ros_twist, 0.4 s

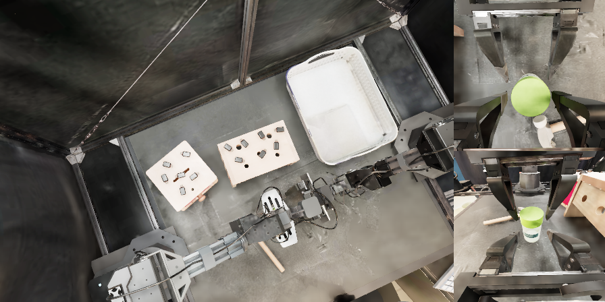R -4 42 45, 0 97 -26, 100 0 0, 60. L -4 72 74, -2 -26 -97, -100 3 1, 59. Camera 77 207 1058, 15 -7 -99, -40 -92 0

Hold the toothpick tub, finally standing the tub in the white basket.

right_twist: {linear: {x: 0.000, y: 0.037, z: -0.012}, angular: {x: 0.01, y: 0.01, z: 0.01}}
right_gripper: {position: 0.018}
left_twist: {linear: {x: -0.001, y: 0.002, z: 0.000}, angular: {x: 0.01, y: 0.00, z: 0.00}}
left_gripper: {position: 0.060}
